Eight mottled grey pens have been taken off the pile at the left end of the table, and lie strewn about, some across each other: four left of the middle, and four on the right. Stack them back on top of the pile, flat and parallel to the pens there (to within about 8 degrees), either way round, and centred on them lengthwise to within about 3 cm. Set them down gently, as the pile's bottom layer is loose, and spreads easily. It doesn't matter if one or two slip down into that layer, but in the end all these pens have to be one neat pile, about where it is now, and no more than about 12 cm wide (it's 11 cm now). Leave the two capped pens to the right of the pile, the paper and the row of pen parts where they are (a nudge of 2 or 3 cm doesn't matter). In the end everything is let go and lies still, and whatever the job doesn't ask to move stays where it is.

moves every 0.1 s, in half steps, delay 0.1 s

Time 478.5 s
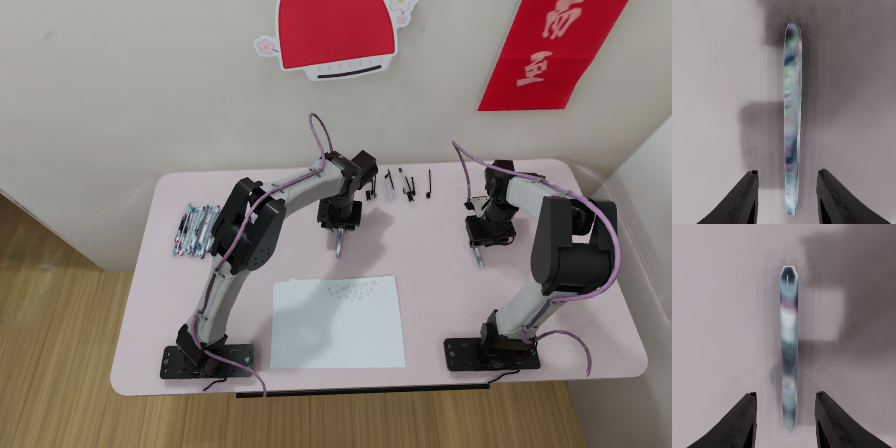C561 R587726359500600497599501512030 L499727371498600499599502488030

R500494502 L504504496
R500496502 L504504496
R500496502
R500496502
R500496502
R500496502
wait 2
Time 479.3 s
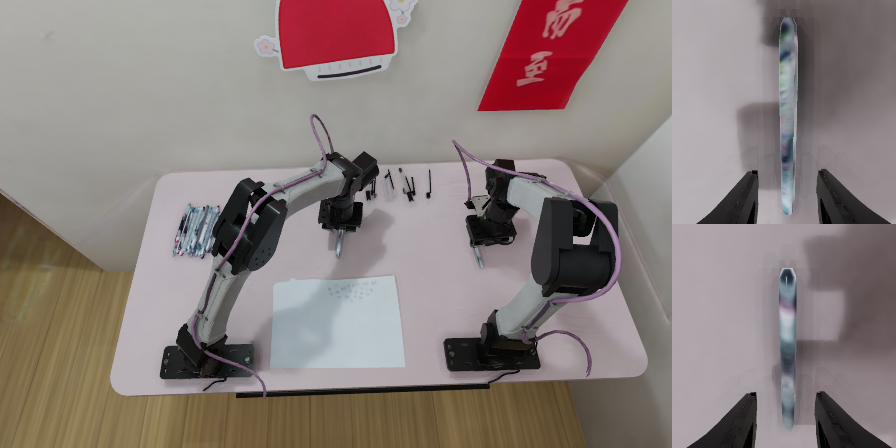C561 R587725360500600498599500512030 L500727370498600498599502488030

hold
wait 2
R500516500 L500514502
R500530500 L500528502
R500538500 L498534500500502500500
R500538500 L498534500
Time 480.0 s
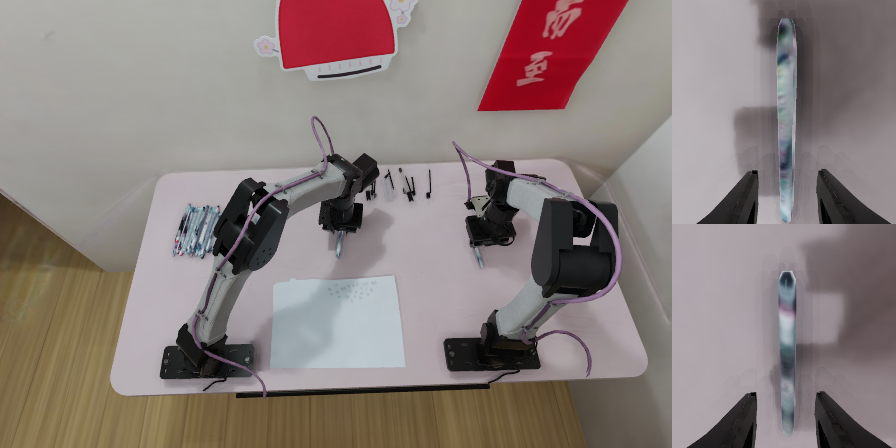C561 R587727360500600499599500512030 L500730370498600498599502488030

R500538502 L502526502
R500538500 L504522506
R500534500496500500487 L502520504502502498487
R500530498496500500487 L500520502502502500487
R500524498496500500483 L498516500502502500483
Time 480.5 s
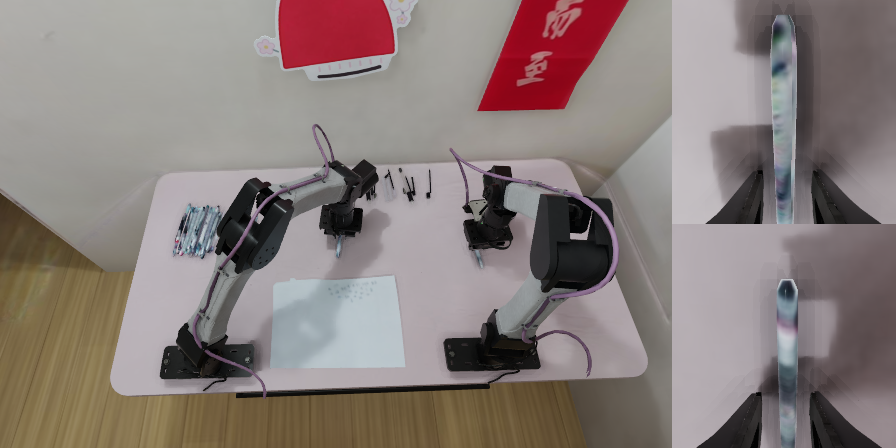C561 R587731360500600500599500512021 L501734370499600498599501488021

R500520496496500500490 L492516500500502502489
R500518494 L492516498500502504495
R500516492494500500500 L492516498
R500516492494500500500 L492516498
R500516492494500500500 L492516498
R500492492494500500500 L492488498
R500464492494500500500 L492458496
R484438495 L478432501
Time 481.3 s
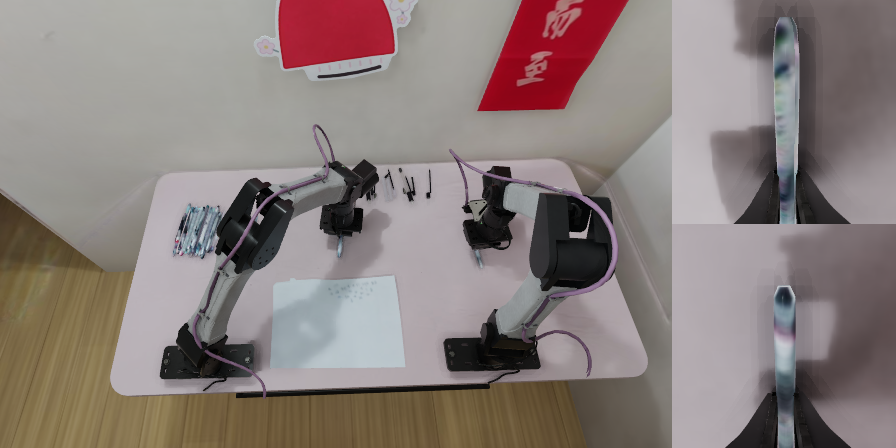C561 R587731360500600500599500512008 L501734370499600499599501488008

R470414502496504500500 L464406502
R446428503498506500500 L440404507
R426450496494508500500 L423404512506502498500
R421472488490510501500 L409418513506502498500
R421480492490514501500 L400440507
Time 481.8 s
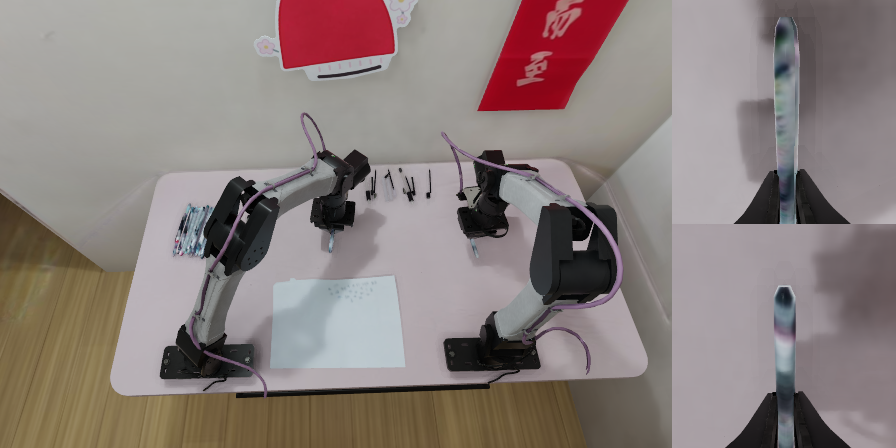C561 R579719362501600501599499513008 L493725370498600497599501489008

R422482500494516500500 L404456503
R422488502494516500500 L410460503504506500500
R422496502494516498500 L410460505506506498500
R420502502492516498500 L410458509508506498500
R422504502492516498500 L413460513508508498500
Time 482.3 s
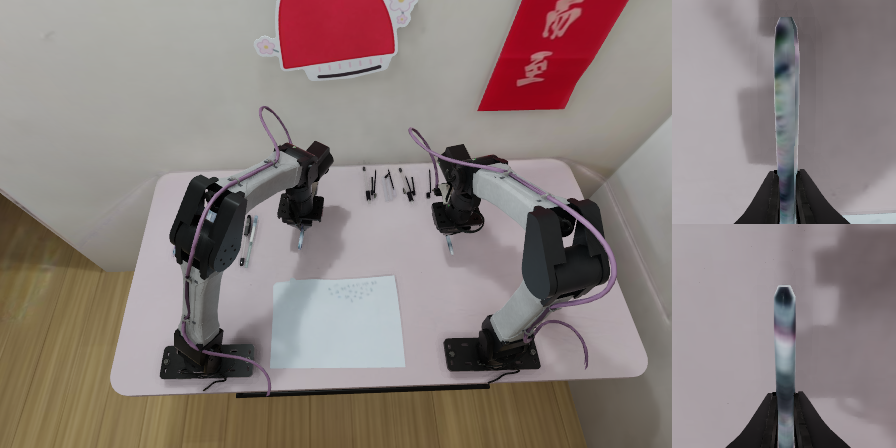C561 R564715363500600501599500510008 L475721370497600494600502490008

R420504504494516498500 L413464515510508497500
R418504504494516498500 L413468513510508497500
R420504504494514498500 L412470511510508497500
R418506504494514498500 L413470513510508497500
R420510502494514498500 L411472515510508497500
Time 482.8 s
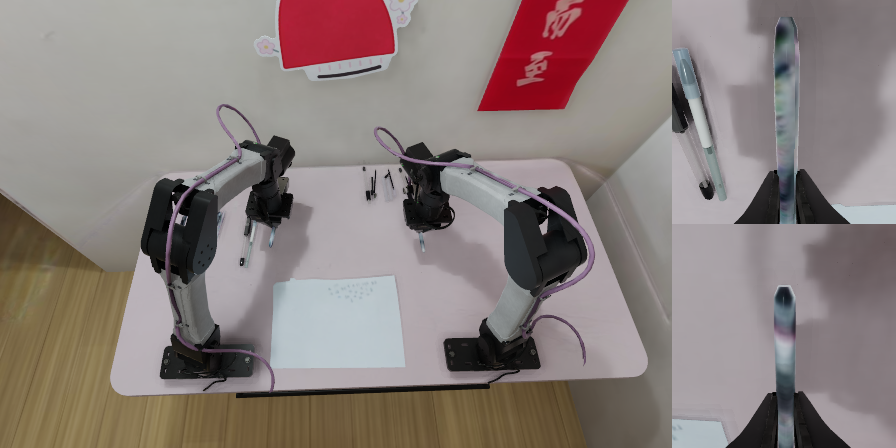C561 R547714365500600501600500506008 L457719370498600494600501491008

R420512502494514498500 L415474512510508497500
R420514500494514498500 L412476511510510499500
R418514502494514498500 L412478509510510499500
R420514500494514498500 L414478510510510499500
R418518500494514496500 L412480511510508499500
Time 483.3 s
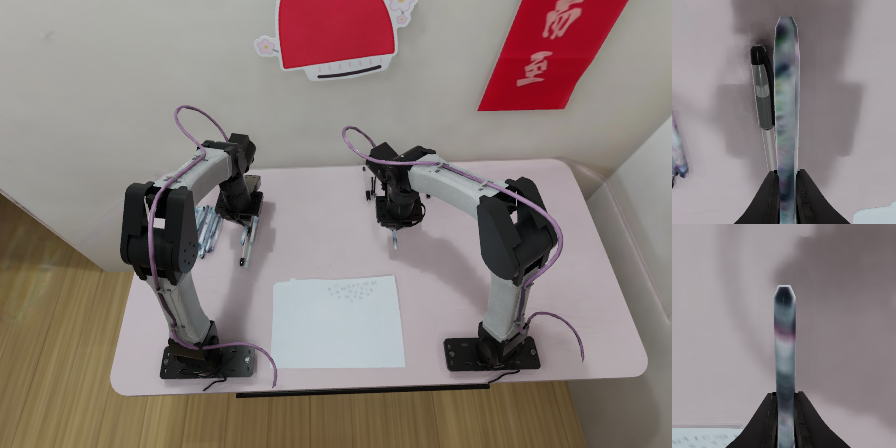C561 R531715366500600501600500502008 L440719372499600494600500491008

R420522498494514496500 L410482511510510499500
R422524498494512496500 L412484509510510501500
R422528498494512496500 L412488509510510501500
R418532498494512496500 L412494509508510502500
R424534496494512496500 L418496508508510502500
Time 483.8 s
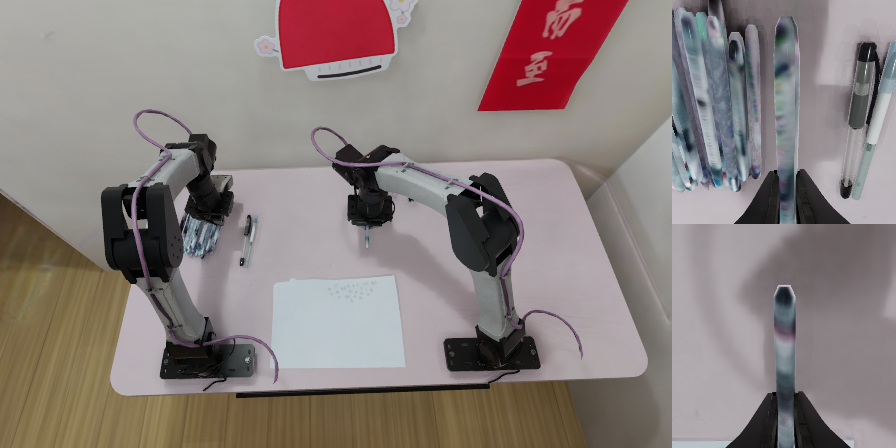C561 R515717368499600501600501498008 L422719373501600495600499492008

R432542494494512494500 L426506508506510502500
R445544491492512494500 L438516507506510502500
R456544492492512494500 L448520507504508502500
R468546492494510494500 L460524506504508502500
R478544491494508496500 L470522506502506502500
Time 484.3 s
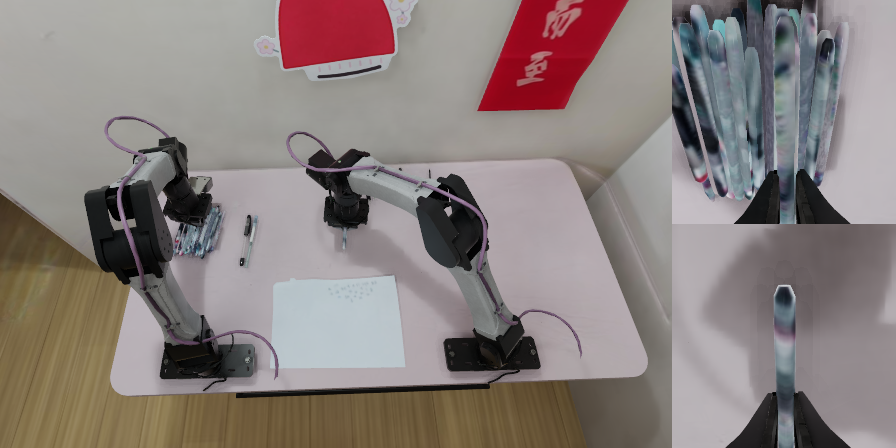C561 R502722370499600501600501493008 L410722373501600497600499490008

R482544491494506496500 L478522505502506502500
R482540493496506496500 L480518503
R482538495 L484514503
R484538495 L486514501
R486536495 L488514503
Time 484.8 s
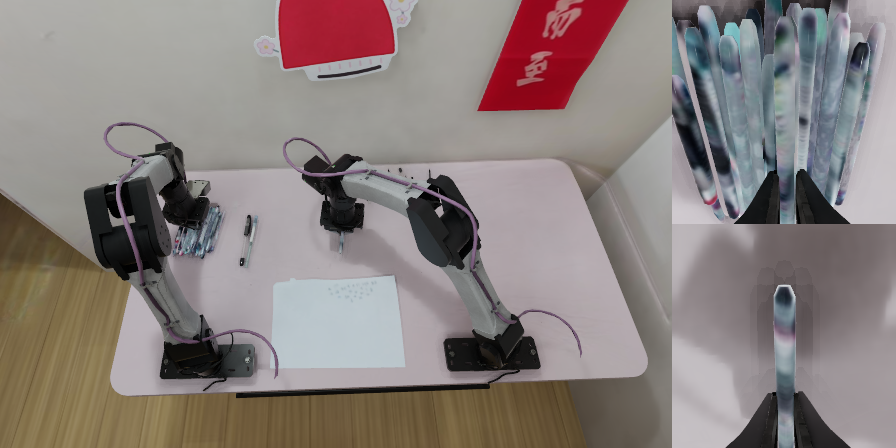C561 R501726369501600499599499490008 L407727374501600497599499489008

R488532495 L488510501
R490534493 L490508501
R493538490 L490506501
R493538488 L490504501
R495536488496502496500 L490504501
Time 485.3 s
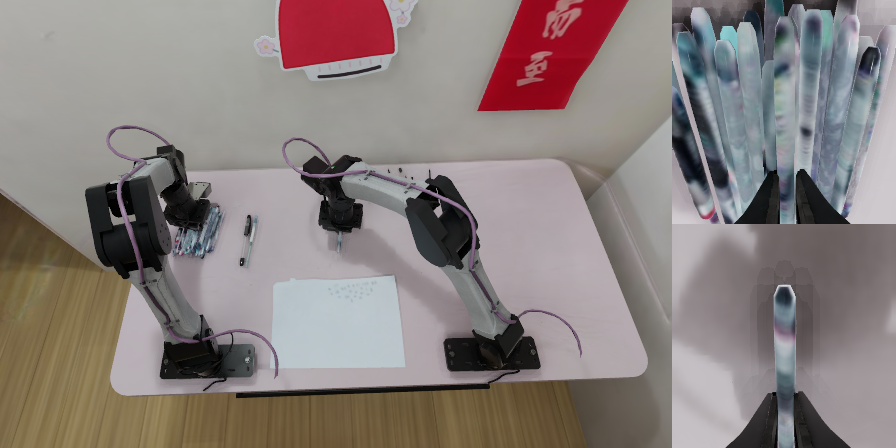C561 R500727370500600500599500490008 L407729374501600497599499488008

R497536486496502496500 L490502499
R497534486494500494500 L490500499
R497530486494500494500 L490500499
R495528488496500496500 L490498499
R495528488496500496500 L490498499
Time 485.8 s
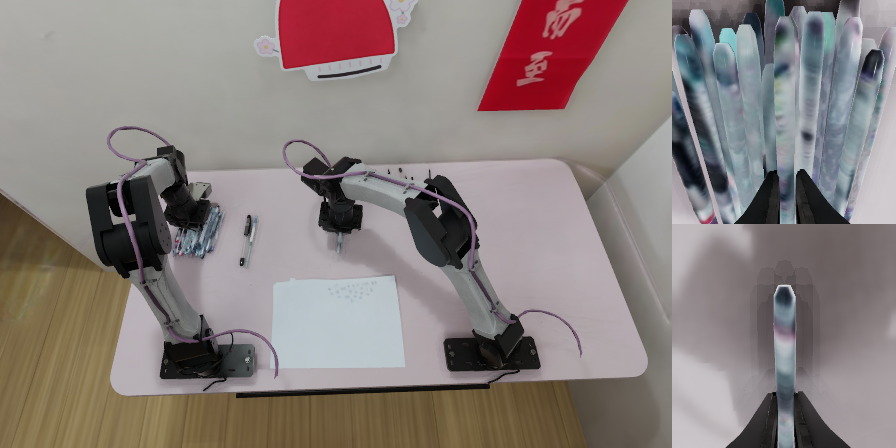C561 R500728370500600500599500489008 L407730374501600498599499488008

R495526488496500496500 L490498499
R495526488496500496500 L490498499
R497526486494500496500 L490498499
R497526486494500496500 L492498498
R497526486494500496500 L496498498
R497526488496500494500
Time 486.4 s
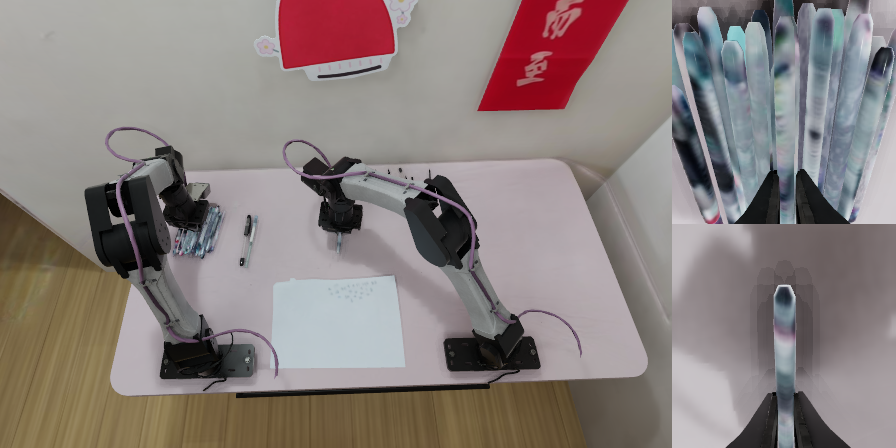C561 R500728370499600501599501489008 L406730374501600498599499488008

R497526488496500494500
R497524488496500496500 L498496502
R497520490 L498496502
R498518492 L500496502
R497518490 L500496502
R497518490 L500496502
R497518490 L500496502
R498518492 L500496502
R497518490 L500496502
R500518492 L500496502
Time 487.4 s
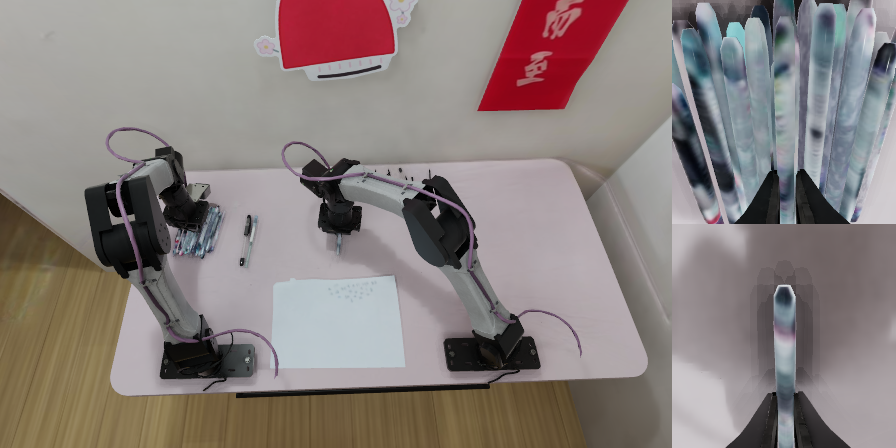C561 R499730369500600500599500490008 L406730373500600497599499487008

R500516492 L500496502
R500516494 L500496502
R500514494 L500496502
R500514494 L500496502
R500514494
R500514494
R500520494 L498496502
R500526494 L496496502
R500524494498502496507 L496496502502500500507
R500518494498502498507 L496496502502500500507
R500512494 L496496502502500500505
